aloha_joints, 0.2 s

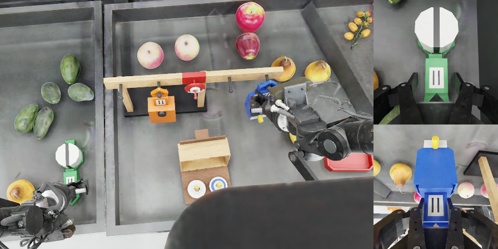R joints 76 -11 -45 72 -45 -24 -22, 486 -166 191, 70 14 -70, -19 98 0, 39. L joints -38 33 27 -64 -121 -16 -13, 281 382 28, 43 5 -90, 12 -99 0, 63. Camera 101 48 1053, 33 0 -94, -1 -100 0
[-0.666, 0.571, 0.468, -1.114, -2.105, -0.288, -0.221, 0.72, 1.318, -0.186, -0.787, 1.254, -0.783, -0.416, -0.377, 0.45]

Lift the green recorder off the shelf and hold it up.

[-0.654, 0.546, 0.462, -1.069, -2.114, -0.275, -0.202, 0.73, 1.310, -0.179, -0.783, 1.236, -0.782, -0.408, -0.367, 0.00]
